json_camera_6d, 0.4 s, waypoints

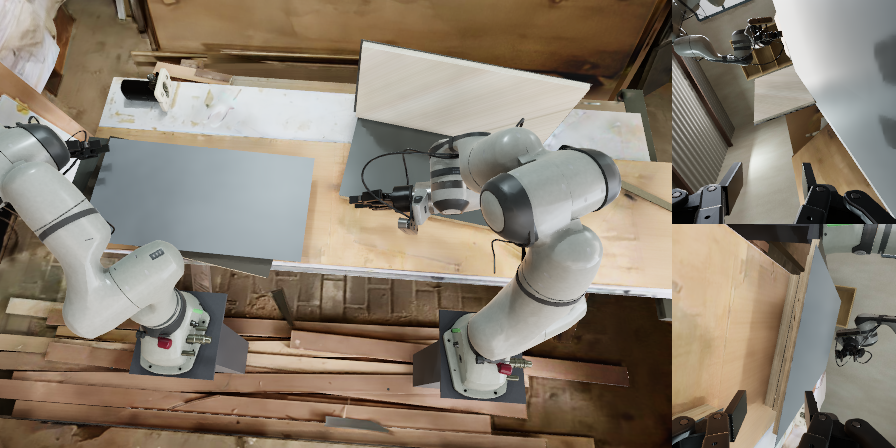R 56 -62 1284, -95 6 32, -32 -19 -93, 53. L -666 -220 1271, 98 -17 9, -9 3 100, 53. Camera 1274, 2 -37 -93
{"right": {"position": [0.056, -0.062, 1.284], "rotation": [-0.009, 0.980, -0.198, -0.324, -0.190, -0.927], "gripper": 0.053}, "left": {"position": [-0.666, -0.220, 1.271], "rotation": [0.171, 0.985, -0.012, -0.090, 0.028, 0.996], "gripper": 0.053}}

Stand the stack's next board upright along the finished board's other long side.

{"right": {"position": [-0.054, -0.047, 1.295], "rotation": [-0.099, 0.926, -0.363, -0.242, -0.376, -0.894], "gripper": 0.053}, "left": {"position": [-0.779, -0.183, 1.259], "rotation": [0.323, 0.921, -0.217, -0.029, 0.239, 0.971], "gripper": 0.053}}
